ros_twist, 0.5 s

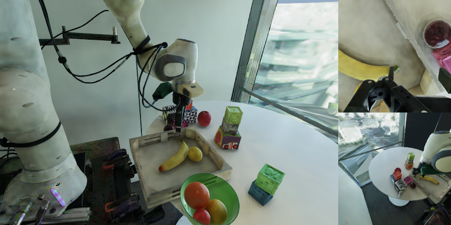R 457 95 89, -1 2 -100, 54 84 1, 72. Camera 183 -449 488, 33 81 -48, 93 -36 3

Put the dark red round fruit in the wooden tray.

twist: {linear: {x: -0.015, y: 0.085, z: -0.006}, angular: {x: 0.01, y: 0.00, z: -0.14}}
gripper: {position: 0.072}
